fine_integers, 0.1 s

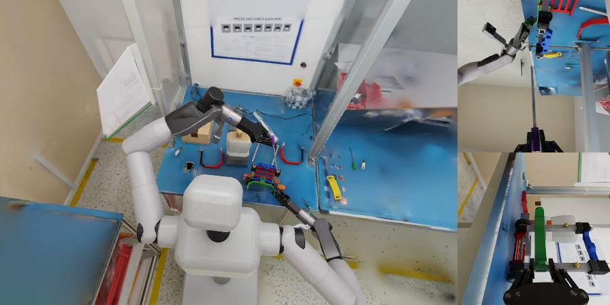R 276 -229 69, 64 77 0, 1 0 100, 23. L 337 -154 404, -21 -86 -47, 98 -15 -14, 13. Camera -199 -34 1173, 52 3 -85, 7 -100 1
27561,-22944,6939,6731,18195,18219,2323,33717,-15374,40425,16759,15625,-11488,1285

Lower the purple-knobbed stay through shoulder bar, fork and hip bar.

27563,-22945,6947,6714,18193,18221,0,33273,-16069,39985,18297,15682,-9343,0
